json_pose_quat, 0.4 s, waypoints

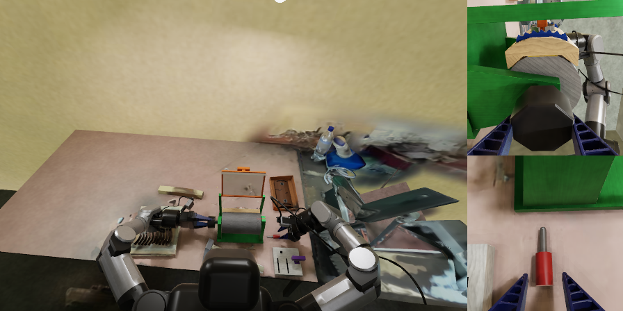R 384 -273 37, 1 59 -81, 100 -1 0, 35. L 407 73 105, 0 -100 0, -4 0 100, 54. Camera -91 -22 1077, 70 -1 -71, 2 -100 3
{"right": {"position": [0.384, -0.273, 0.037], "rotation": [0.217, -0.673, -0.671, -0.222], "gripper": 0.035}, "left": {"position": [0.407, 0.073, 0.105], "rotation": [0.706, 0.708, -0.015, 0.015], "gripper": 0.054}}

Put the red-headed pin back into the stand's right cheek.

{"right": {"position": [0.382, -0.266, 0.015], "rotation": [0.220, -0.673, -0.670, -0.222], "gripper": 0.036}, "left": {"rotation": [0.706, 0.708, -0.014, 0.015], "gripper": 0.030}}
